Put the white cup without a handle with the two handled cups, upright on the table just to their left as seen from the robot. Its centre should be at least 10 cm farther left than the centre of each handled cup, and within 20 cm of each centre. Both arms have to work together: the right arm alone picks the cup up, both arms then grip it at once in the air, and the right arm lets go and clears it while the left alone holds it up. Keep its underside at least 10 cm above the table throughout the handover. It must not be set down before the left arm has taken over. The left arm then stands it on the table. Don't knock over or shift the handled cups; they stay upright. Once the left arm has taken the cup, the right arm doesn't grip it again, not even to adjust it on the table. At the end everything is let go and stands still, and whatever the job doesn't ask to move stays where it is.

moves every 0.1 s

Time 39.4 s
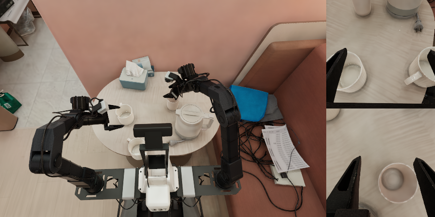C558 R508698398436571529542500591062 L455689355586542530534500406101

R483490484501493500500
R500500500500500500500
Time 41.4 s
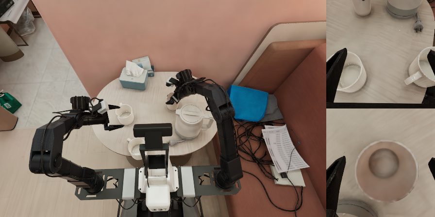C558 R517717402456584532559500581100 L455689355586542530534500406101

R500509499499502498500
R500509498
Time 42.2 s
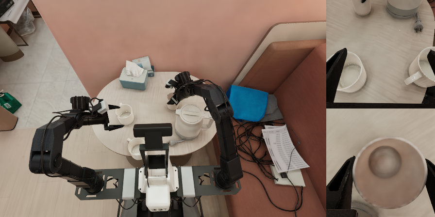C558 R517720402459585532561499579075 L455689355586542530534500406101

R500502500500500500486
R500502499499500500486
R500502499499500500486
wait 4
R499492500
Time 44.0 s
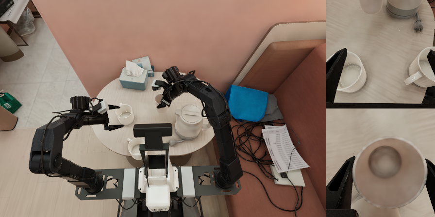C558 R500699383451586516534501594075 L455689355586542530534500406101

R473476474504488504490
R473477474504488504490
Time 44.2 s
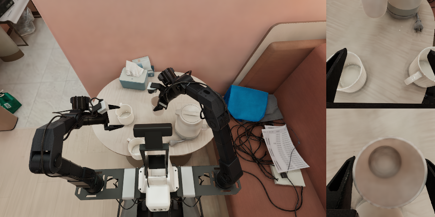C558 R494696377448585512524501597075 L455689355586542530534500406101

R474479474504488503490
R476480476503489504490
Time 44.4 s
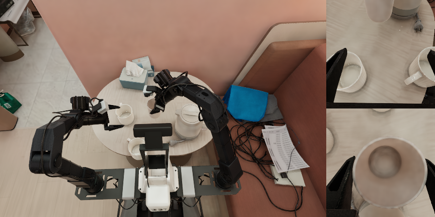C558 R490693371447584509516500599075 L455689355586542530534500406101

R482484484503492504490
R486487488503494503490
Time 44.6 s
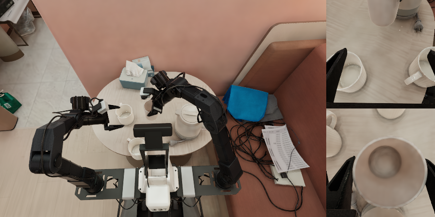C558 R487692368445583507512500599075 L455689355586542530534500406101

R487488488503494502490
R487488488502494502490
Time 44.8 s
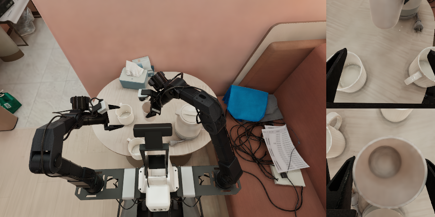C558 R485692366445583505509499600075 L455689355586542530534500406101

R489488490502496502490
R492489493502497503490
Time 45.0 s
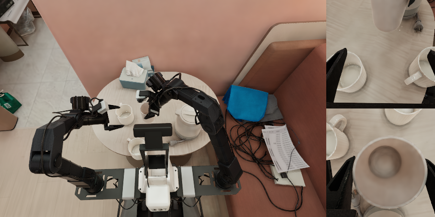C558 R483691364445583504506500600075 L455689355586542530534500406101

R493489494502497503490
R493489495502497503490
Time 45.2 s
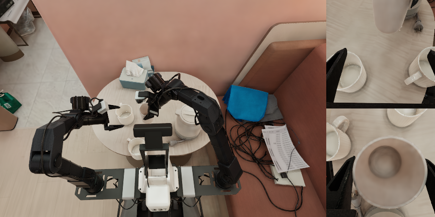C558 R482691363445583503505500600075 L455689355586542530534500406101

R493488494503497502490
R493489494502497502490
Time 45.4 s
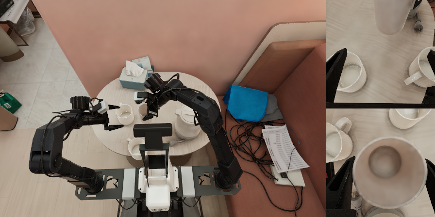C558 R481690362444583502503499600075 L455689355586542530534500406101

R494490495502497502490
R497491498502498503490
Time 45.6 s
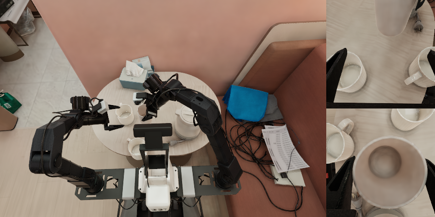C558 R480690361444583502502499600075 L455689355586542530534500406101

R498491499502499502490
R499490500502499502490
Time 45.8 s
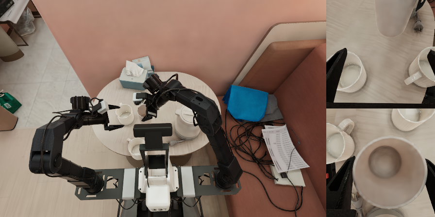C558 R480690361444583501501499600075 L455689355586542530534500406101

R499490500502499502490
R499491500502499503490
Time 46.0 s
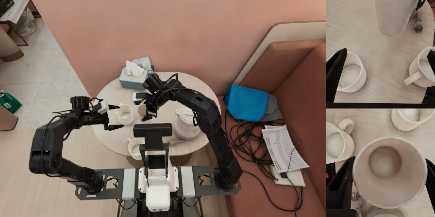C558 R480690361444583501501499600075 L455689355586542530534500406101

R499491500502500503490
R500492500
